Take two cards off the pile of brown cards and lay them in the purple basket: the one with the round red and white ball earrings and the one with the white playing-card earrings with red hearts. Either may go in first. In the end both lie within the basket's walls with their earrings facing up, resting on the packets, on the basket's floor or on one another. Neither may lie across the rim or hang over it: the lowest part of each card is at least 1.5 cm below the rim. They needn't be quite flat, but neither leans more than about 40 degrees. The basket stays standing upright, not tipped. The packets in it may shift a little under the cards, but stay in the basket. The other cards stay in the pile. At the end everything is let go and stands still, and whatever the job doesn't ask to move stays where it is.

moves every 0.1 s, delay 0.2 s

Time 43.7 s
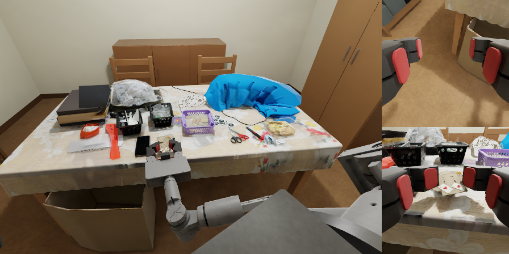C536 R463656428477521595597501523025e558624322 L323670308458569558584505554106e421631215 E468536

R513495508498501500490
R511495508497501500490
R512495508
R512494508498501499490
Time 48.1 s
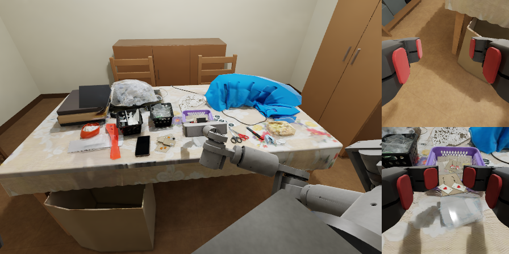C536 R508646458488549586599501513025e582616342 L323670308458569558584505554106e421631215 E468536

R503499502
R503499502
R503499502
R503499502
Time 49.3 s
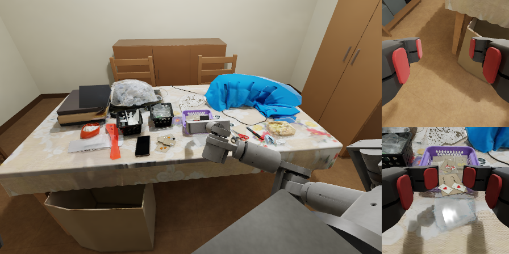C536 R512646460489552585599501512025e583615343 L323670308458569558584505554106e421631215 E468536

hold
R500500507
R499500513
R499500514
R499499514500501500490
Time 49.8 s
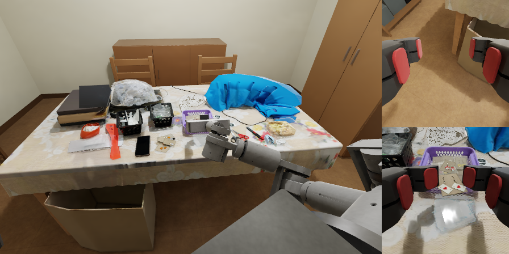C536 R512646463490552585599501511025e583614344 L323670308458569558584505554106e421631215 E468536

R499499514
R499499514
R498500513
R498500514
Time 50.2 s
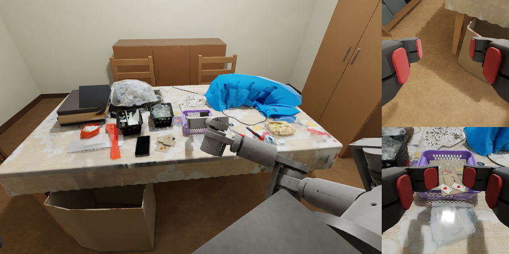C536 R513646469491552585599501510025e581612346 L323670308458569558584505554106e421631215 E468536

R499499509
R499500508
R499502512
R499502514500501500490
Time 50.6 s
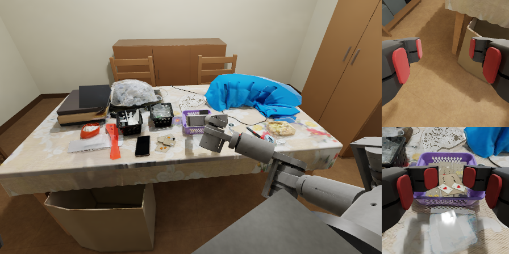C536 R512646474491552585599501510025e580610348 L323670308458569558584505554106e421631215 E468536

R499501514
R498501514
R498502514
R499502513
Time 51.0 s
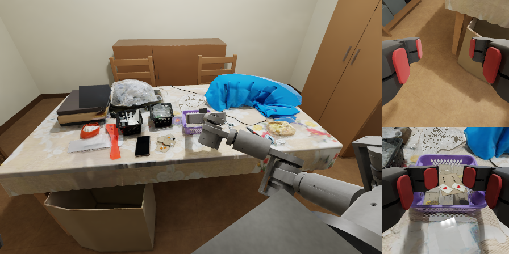C536 R513647480492552585600500509025e578608349 L323670308458569558584505554106e421631215 E468536

R499501508
R499504505
R499509505
R499509505e493502497
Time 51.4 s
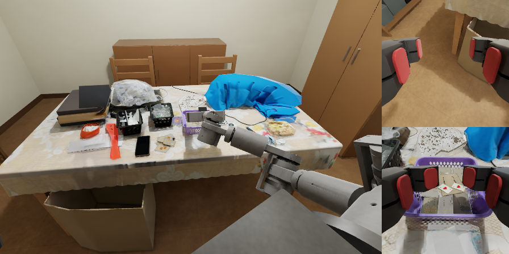C536 R512649484492552585600500510025e576607350 L323670308458569558584505554106e421631215 E468536

R499508504e494503497
R500508503
R500507503
R499505502500501500540
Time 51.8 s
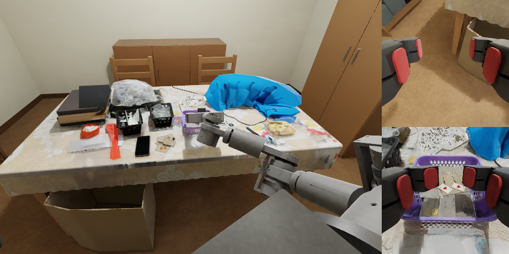C536 R511652486491552585600501510025e574607349 L323670308458569558584505554106e421631215 E468536

R499503500500501500540
R499504499500500500540
R500504500500500500515
R500504500500500500528
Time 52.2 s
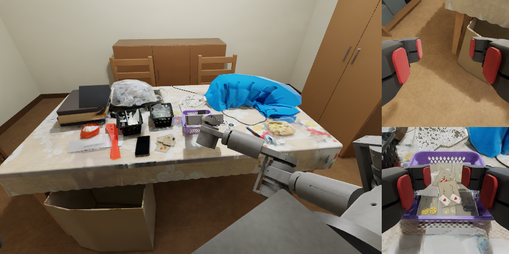C536 R511654486492552585600501509046e573608349 L323670308458569558584505554106e421631215 E468536

R500504500
R500504500500500500509
hold
R500499500500500500507
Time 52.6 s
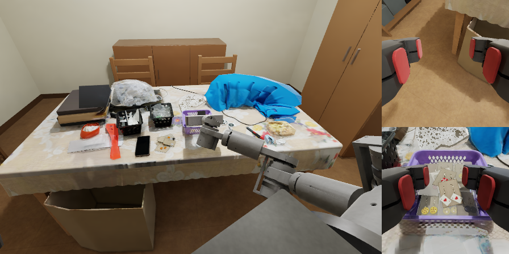C536 R511656486492552585600501509069e573608348 L323670308458569558584505554106e421631215 E468536

R499491500500500500514
R500484500
R500489500500500500507
R500497500500500500507
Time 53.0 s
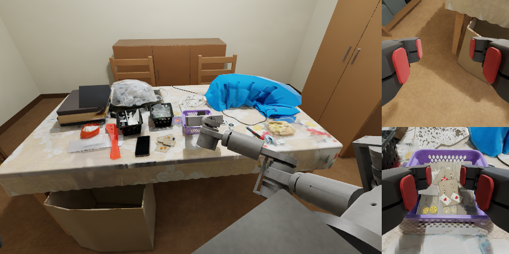C536 R510654486492552585600500509079e573608349 L323670308458569558584505554106e421631215 E468536

hold
R500500500500500500512
hold
hold
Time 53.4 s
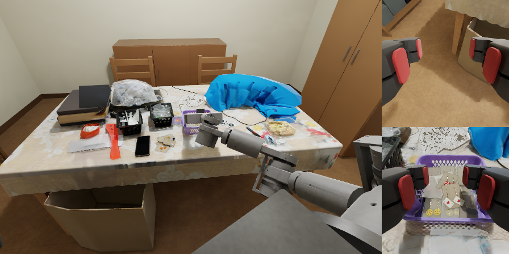C536 R510652486491551585600501510083e573607349 L323670308458569558584505554106e421631215 E468536

R500499500500500500513
hold
hold
R500500500500500500514
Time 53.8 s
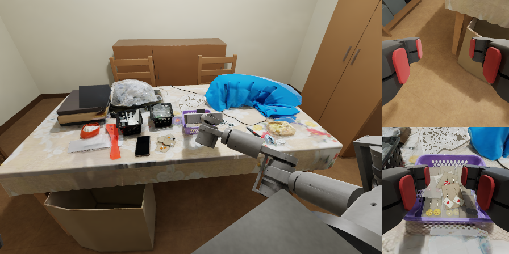C536 R510652486491551585600501510068e573607349 L323670308458569558584505554106e421631215 E468536

hold
R500499500500500500506
R500499500500500500508
hold
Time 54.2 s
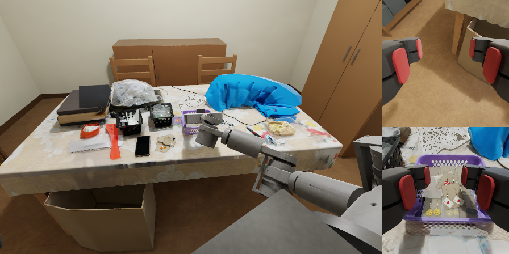C536 R510652486491551585600501510085e573607349 L323670308458569558584505554106e421631215 E468536

R500500500500500500510
hold
hold
R500500500500500500511
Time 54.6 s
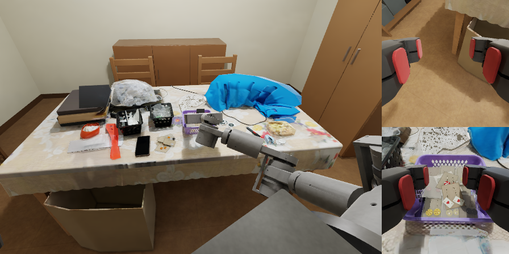C536 R510652486491551585600501510065e573607349 L323670308458569558584505554106e421631215 E468536

hold
hold
R500499500500500500514
R501485493
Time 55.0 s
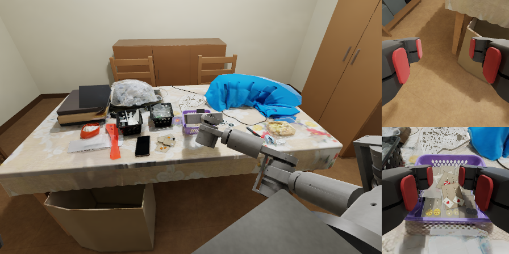C536 R510652486491551585600501510086e573607349 L323670308458569558584505554106e421631215 E468536

R502472486500500500507
R507466482500500500525
R513465481500500500505
R519465480500500500513
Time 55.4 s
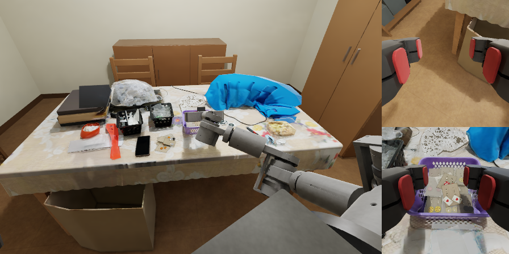C536 R511643481491551585600501510086e576607350 L323670308458569558584505554106e421631215 E468536

R519464480500500500517
R522465480500500500509
R521465479500500500519
R513481488e500500500
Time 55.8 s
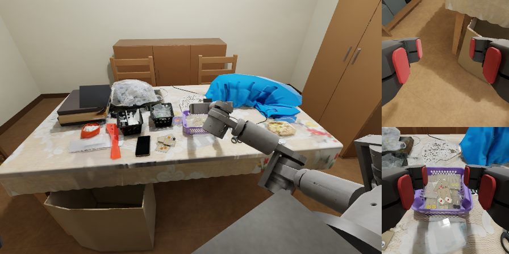C536 R519628472491551585599501510106e581607351 L323670308458569558584505554106e421631215 E468536

R504495497e496502498
hold
hold
hold
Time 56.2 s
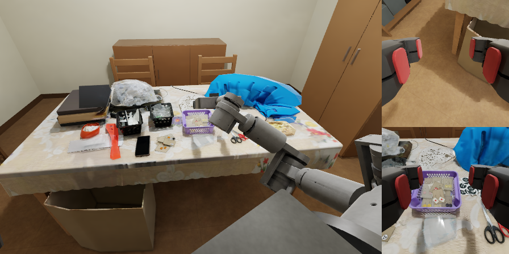C536 R523622470492551586600501509106e582607351 L323670308458569558584505554106e421631215 E468536

hold
hold
hold
hold
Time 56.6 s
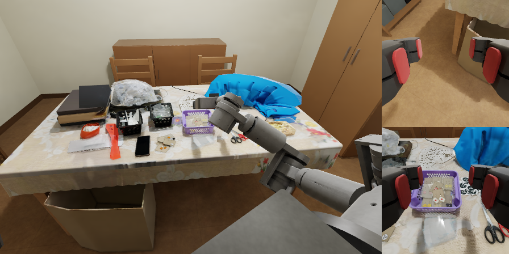C536 R523622470492551586600501509106e582607351 L323670308458569558584505554106e421631215 E468536

hold
hold
hold
hold
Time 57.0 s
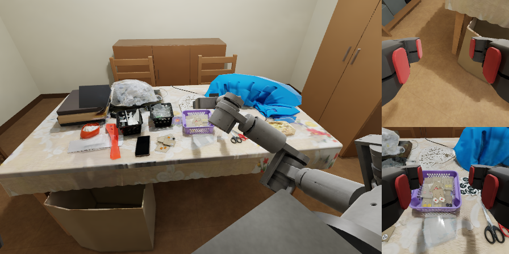C536 R523622470492551586600501509106e582607351 L323670308458569558584505554106e421631215 E468536

hold
hold
hold
